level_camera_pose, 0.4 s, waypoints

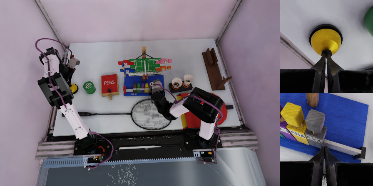R 70 947 508, -24 35 90, 96 -6 28, 0. L -459 911 556, 11 99 13, 90 -4 -44, 0. Camera 978, -1 88 47, 100 2 0
R517737377476535590596494528000 L385728389511599513590496456000

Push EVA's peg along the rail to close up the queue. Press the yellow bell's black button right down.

R507736378476534591596497527000 L385730389511599510590494456000
